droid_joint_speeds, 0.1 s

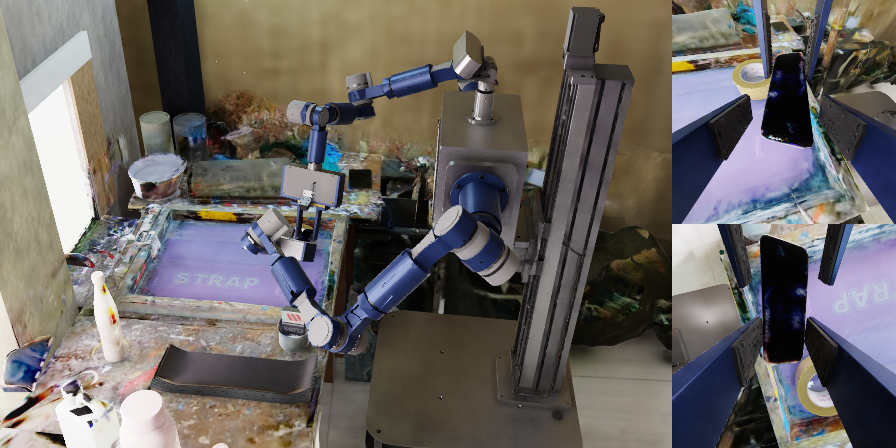R joints -24 82 30 -84 66 92 -12, 405 -36 274, 8 33 -94, 97 -23 0, 38. L joints -132 -77 144 -88 -82 67 52, 419 21 267, -16 -79 -60, -98 19 1, 66. Camera 110 1492 1367, 12 -82 -56, -99 -14 0

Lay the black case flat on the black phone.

[0.00, 0.00, 0.00, 0.00, 0.00, 0.00, 0.00, 0.79, -0.11, 0.23, -0.14, -0.18, -0.17, 0.17, -0.04, 0.23]
